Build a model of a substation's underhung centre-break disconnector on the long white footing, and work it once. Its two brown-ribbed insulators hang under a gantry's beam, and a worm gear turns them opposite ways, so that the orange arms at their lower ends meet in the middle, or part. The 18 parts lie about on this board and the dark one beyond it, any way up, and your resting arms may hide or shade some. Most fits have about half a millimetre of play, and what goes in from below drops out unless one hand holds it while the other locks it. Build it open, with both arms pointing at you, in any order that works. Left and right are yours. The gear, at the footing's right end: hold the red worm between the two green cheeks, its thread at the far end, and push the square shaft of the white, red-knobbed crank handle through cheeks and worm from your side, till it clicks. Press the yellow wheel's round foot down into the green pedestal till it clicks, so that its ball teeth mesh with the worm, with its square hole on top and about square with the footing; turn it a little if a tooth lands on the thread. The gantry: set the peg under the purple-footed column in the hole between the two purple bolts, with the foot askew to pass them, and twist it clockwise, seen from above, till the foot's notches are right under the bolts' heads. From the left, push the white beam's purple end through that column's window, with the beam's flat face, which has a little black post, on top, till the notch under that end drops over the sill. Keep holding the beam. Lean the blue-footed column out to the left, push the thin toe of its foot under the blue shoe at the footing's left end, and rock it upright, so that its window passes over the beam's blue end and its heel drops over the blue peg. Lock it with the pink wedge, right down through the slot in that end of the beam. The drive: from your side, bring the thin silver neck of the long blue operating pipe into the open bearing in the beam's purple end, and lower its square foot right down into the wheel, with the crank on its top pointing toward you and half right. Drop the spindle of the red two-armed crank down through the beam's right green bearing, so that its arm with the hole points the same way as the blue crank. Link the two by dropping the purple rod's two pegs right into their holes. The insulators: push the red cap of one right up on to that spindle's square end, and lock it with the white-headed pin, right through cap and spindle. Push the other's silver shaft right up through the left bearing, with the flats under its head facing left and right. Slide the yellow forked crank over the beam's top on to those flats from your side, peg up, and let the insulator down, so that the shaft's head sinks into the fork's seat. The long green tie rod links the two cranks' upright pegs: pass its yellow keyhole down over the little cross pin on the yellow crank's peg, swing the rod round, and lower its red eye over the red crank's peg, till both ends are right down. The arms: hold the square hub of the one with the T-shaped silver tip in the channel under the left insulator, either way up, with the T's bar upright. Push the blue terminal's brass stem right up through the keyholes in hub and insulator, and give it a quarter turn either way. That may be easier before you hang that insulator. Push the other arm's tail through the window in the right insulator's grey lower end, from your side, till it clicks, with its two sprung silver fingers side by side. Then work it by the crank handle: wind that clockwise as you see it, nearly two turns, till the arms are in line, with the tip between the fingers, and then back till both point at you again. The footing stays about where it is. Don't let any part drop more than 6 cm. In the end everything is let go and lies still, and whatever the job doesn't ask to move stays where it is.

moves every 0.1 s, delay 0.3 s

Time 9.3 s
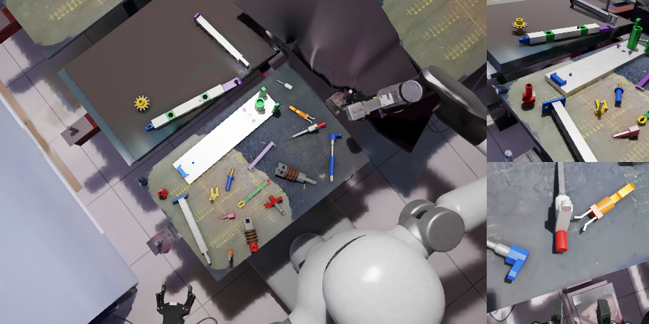C586 R581816316444583501469478593029e675748263 L453799184507551586599488500070e518755091

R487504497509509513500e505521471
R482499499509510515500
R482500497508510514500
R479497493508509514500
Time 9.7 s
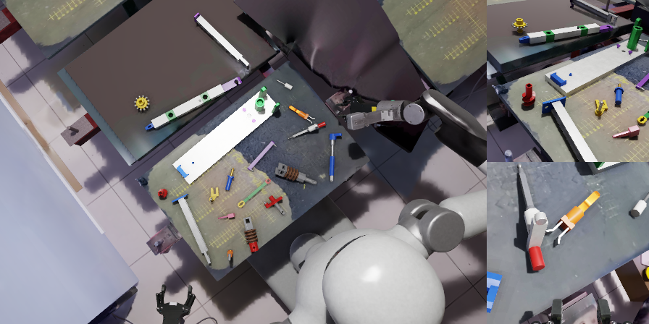C586 R576818317432570522488460591029e679754252 L453799184507551586599488500070e518755091

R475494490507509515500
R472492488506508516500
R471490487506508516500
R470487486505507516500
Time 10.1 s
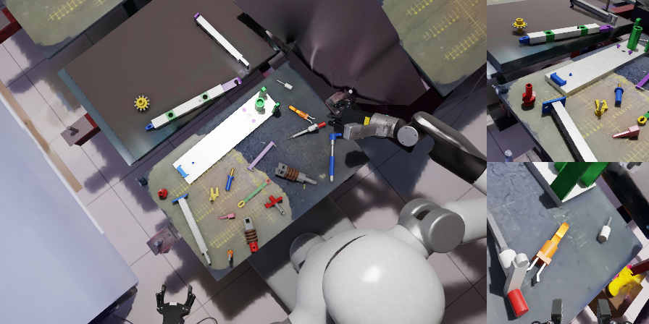C586 R568817316424551540511449585029e679760244 L453799184507551586599488500070e518755091

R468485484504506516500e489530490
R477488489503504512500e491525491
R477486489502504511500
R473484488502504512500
